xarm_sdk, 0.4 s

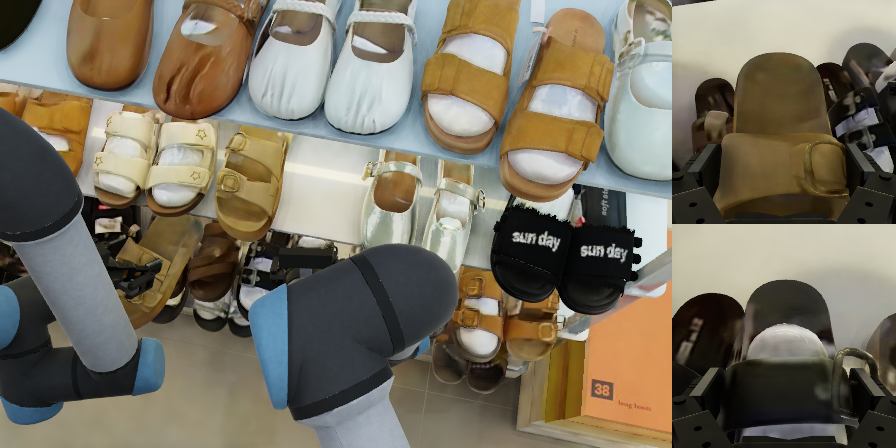R 493 150 110, 70 12 -71, 17 -99 0, 71. L 386 419 263, 63 -29 -72, -33 -94 9, 68. Camera 114 24 1300, 35 7 -93, 20 -98 0
right.set_servo_cartesian([492.6, 150.2, 110.5, 179.8, -45.1, 9.9])
right.set_gripper_position(709)
left.set_servo_cartesian([385.7, 418.6, 262.9, 172.7, -43.4, -14.5])
left.set_gripper_position(684)

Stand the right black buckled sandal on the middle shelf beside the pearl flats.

right.set_servo_cartesian([483.4, 148.6, 112.8, 180.0, -45.3, 9.7])
right.set_gripper_position(315)
left.set_servo_cartesian([385.8, 418.7, 262.9, 172.7, -43.4, -14.5])
left.set_gripper_position(300)
